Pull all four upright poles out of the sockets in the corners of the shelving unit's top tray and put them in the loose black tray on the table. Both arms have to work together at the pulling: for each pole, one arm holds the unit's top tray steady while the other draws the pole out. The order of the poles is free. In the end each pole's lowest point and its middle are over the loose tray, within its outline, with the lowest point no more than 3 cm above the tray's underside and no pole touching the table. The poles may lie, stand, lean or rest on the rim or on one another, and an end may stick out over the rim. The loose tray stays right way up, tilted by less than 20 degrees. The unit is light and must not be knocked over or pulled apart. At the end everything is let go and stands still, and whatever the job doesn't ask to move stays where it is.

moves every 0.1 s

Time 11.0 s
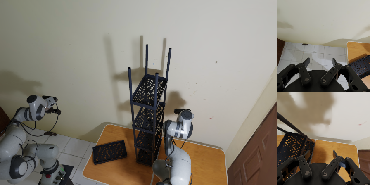C542 R580789479509588547599497485088e542743333 L316792518505589545599502484088e313742370

R498492496501499501462 L511494499499501497476
R495484493502497501462 L522489498498502494476
R493479490503496502465 L530484496497502493478
R493480491502497502475 L531483496497502493489
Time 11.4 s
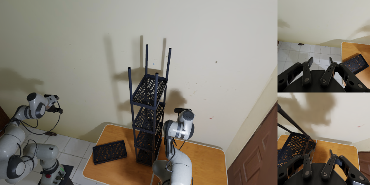C542 R579782477507587550599499488059e542747330 L325787517513590542598494482065e310741371

R495484492502497502485 L529484497497502493500
R494481492502496502500 L529485497497502492500
R493479490503496502500 L530484497497502492500
R492477489503496502500 L532483496497503492500
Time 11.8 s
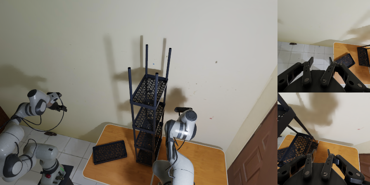C542 R576774473502585553600502493049e544751327 L338781516525589538596482479064e306739374

R492478489503496502500 L531483496497503492500
R492478490503496502500 L531483497497502492500
R491478490503496501500 L531483497497502492500
R491478489503496501500 L531483496497502492500
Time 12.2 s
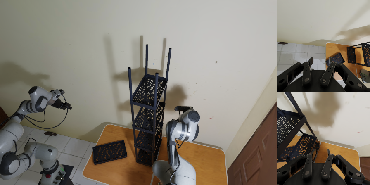C542 R573764469498582557600503499049e546755324 L351773514537586534592469477064e303737377

R491478489503496502500 L531483496496503492500
R492478489503496502500 L531483496497503492500
R491478489503496502500 L531482496497502492500
R491478489503497502500 L531482496497502493500
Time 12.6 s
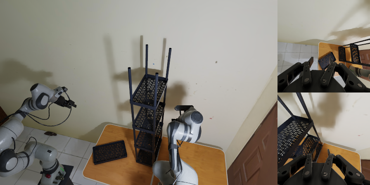C542 R570755464493579561600506504049e548759322 L364766512549583529587457475064e300734381

R491478489504497502500 L531482496496503493500
R489474487505496502500 L538478495495503491500
R485470485505495502500 L543475494495503489500
R484467483505495502500 L546472493495504488500
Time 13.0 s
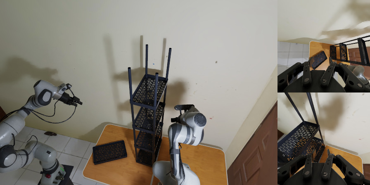C542 R565743459487574566599508511049e550763320 L381756510561576520579444474064e298730387

R484467484506495501500 L546473494495504488500
R484468485506496501500 L546473495495504489500
R484469484506496502500 L546473494495503489500
R484468485506496502500 L545472494495503489500
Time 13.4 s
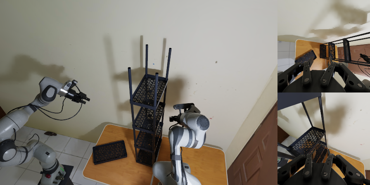C542 R558729453482567572598508517049e553765318 L400745507574566511566429475064e298726396

R483468485506495502500 L545473494495504489500
R482468485506496501500 L546473494495504489500
R483468486506496501500 L546472494495503489500
R482468486506496501500 L545472493495503489500
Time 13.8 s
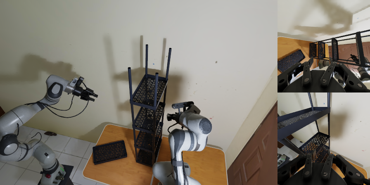C542 R551715447476559577597507524049e555766318 L419733503585553502552418478064e300722405

R482469486506496502500 L545472493495503489500
R483468486506496502500 L545472494494503489500
R483468487507496501500 L546472494494503489500
R483467487507496501500e500495502 L545471494495503489500
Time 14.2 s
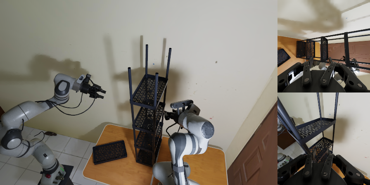C542 R544701440470550581595506531049e557766318 L438722500592539494537409483064e305718413

R483467487506496501500e499494502 L545471493495503489500
R485467487506496501500 L545471493494503489500
R485467487507496501500 L544470493494503488500
R484467486507496501500 L544470493495503488500
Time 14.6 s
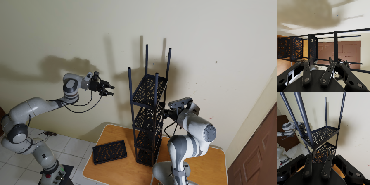C542 R538687435465541584593504536049e557764319 L457709496597522487521403490064e312716422

R484467486507496501500 L544470492495503488500
R484467488506496501500 L545471493494502489500
R484468489506496501500 L545471494494502489500
R487480496504498500500 L533481495497501492500
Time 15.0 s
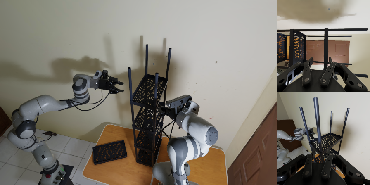C542 R531674429460532586591501542049e559761321 L475698493598506482505400498064e322716430

R492491502502499500500 L520490498499501496500
R494497505 L510495499
R495497503501499501500 L509494498499500498500
R496497501 L509497498
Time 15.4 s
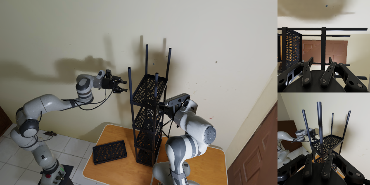C542 R529672430460531586591501542049e559760321 L480696492598503481502400500064e326716433

R497497501 L508498499
R496498502501499500500 L507496500500501499500
R496497502 L508497500
R496498502 L508497499499500499500
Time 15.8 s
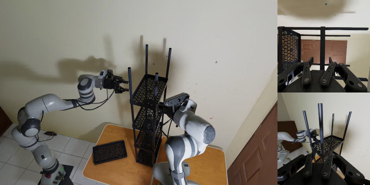C542 R528672431459530586590500543049e559759321 L483695491598501481501400500064e327716434

R498498501 L505498499
R498498501 L502499499
hold
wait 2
R495504509 L511500497
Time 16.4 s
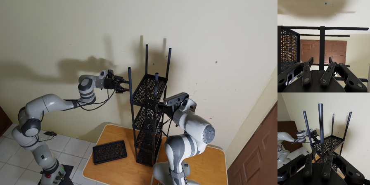C542 R528672432459530586590500543049e559759322 L484695491598501481501400500064e328716435

R492508517 L522501493
R494507514 L519500495
R495504510 L515500498
R495503508 L513499498
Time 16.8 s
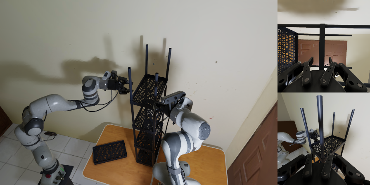C542 R525674437459530586590500543049e558759322 L491695489598500481501400501064e333717437

R494505513 L518500495
R496504512 L516500497
R497503507 L510499499
R497503505 L508499499
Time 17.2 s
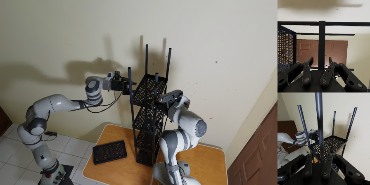C542 R523675441459530586590500543049e558758322 L497695487598500481501400501064e337718439

R497503506 L508500499
R498502506 L508499499
R498502506 L508499499
R498502506 L508499499
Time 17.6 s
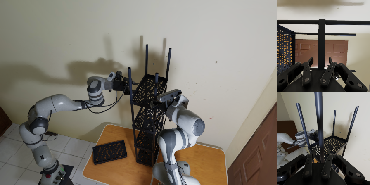C542 R522676443459530586590500543049e558758322 L500695487598500481501400501064e339719440

R499502505 L505500499
R500500502
hold
hold
hold
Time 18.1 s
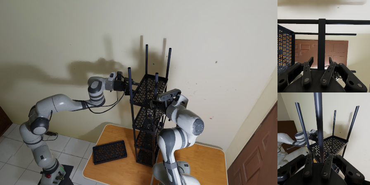C542 R522676444459530586590500543049e557758322 L501695486598501481501400500064e340719440

hold
R500500500501500500460 L500500500500500500460
R500500500501500500460 L500500500500500500460
R500501500500500500460 L500500500500500500460
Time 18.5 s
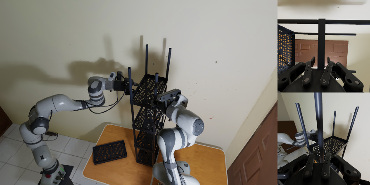C542 R522676444459529586590500543031e557758322 L501695486598501481501400500047e340719440

R500501500500500500464 L500500500500500500460
R500501500500500500474 L500500500500500500460
R500501500500500500484 L500500500500500500468
R500501500500500500484 L500500500500500500472
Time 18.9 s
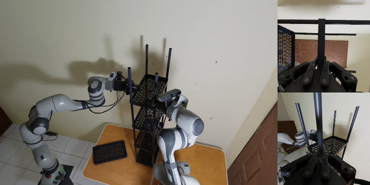C542 R522676444459529586590500543016e557758322 L501695486598501481501400500028e340719440

R500501500500500500484 L500500500500500500472
L500500500500500500472
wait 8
L500508500
L500516500
L500520500
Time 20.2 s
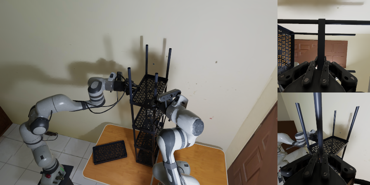C542 R522677444459529586590500543016e557758322 L500695486598499482499400501028e339719440

L500525500
R501493500 L501525500
R501487499 L501524500501500503490
R501480499 L502525500501500504490
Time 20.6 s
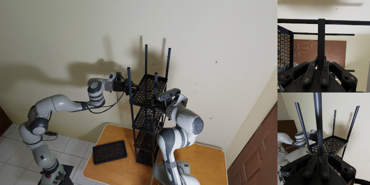C542 R521676444459531585590500544016e557756323 L500695487598497482497400501028e339719440

R502473499 L502525500501500504490
R502469499503501501490 L503526499501501504490
R501471499503501501490 L503525499501501504490
R500491501 L503520500501501504490
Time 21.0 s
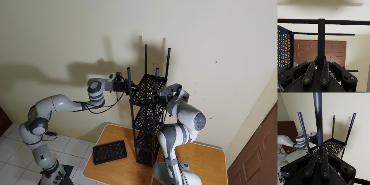C542 R522668444459530586590499543016e557752326 L500695487598497482497400501028e339719440

R500495500 L503515500501501504490
R500496499 L503513500501501504490
R500497499 L503510500501500503490
R500497499 L502507500
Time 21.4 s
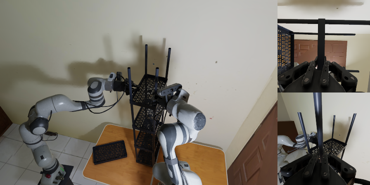C542 R522668444459530586590499543016e557751326 L500695486598499482499400501028e339719440

R500497499 L502504500
R500496500 L502502500
R500496500 L502500500
R500497500 L501500501
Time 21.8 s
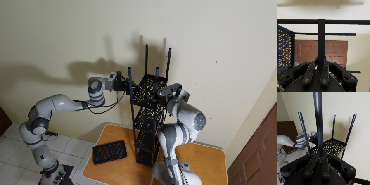C542 R522668444459530586590499543016e557751326 L501695486598500482500400500028e339719440

R500497501
R500497501
R500497501
R500497500
R500497500
R499498500
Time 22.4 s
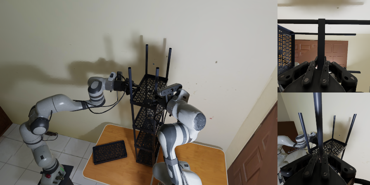C542 R522667444459529586590500543016e557751326 L501695486598500482500400500028e340719440

hold
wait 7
R498500499
R496500497499499499490
R485506490497498496490
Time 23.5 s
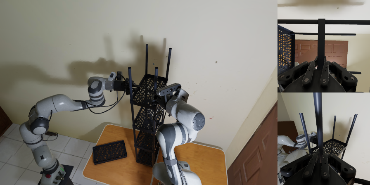C542 R520668443459531586590499544016e556751326 L501695487598500482500400500028e340719440

R476511484496497493490
R480509486497498494490
R482510488497499494490
R479515486497498493490
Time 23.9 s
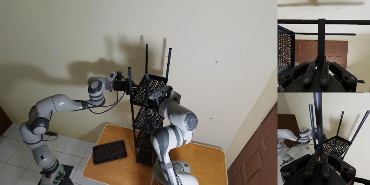C542 R511672437460539583588492547016e555751326 L501695487598500482500400500028e340719440

R473516483497497492490
R475519486497498492490
R478523489496498492490
R477524491496498491490
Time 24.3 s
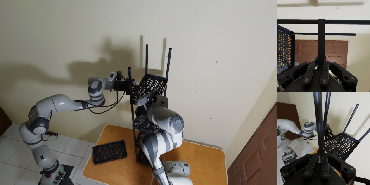C542 R499681432463548579585484550016e554752326 L501695487598500482500400500028e340719440

R478526494497498492490
R480527497498497492490
R481529498498497492490
R482530500498498493490
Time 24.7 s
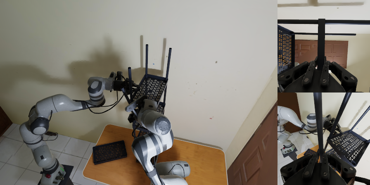C542 R490692431466556576581476554016e553753325 L501695487598500482500400500028e340719440

R483531502498499493490
R484531504498498493490
R485530505499498493490
R486531506499498493490
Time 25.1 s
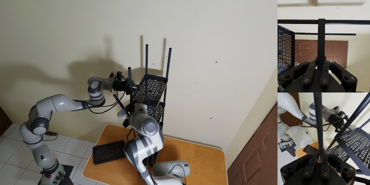C542 R483705433471561573577469556016e552755324 L501695487598500482500400500028e340719440

R486532507499498493490
R487532508499498494490
R488531508499498494490
R488532508499498494490
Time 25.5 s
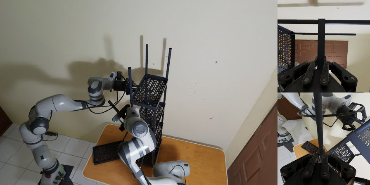C542 R478719436476566571572463559016e551756323 L501695487598500482500400500028e340719440

R487532509499499495490
R488531510499499495490
R489531510499498494490
R489531510499498494490
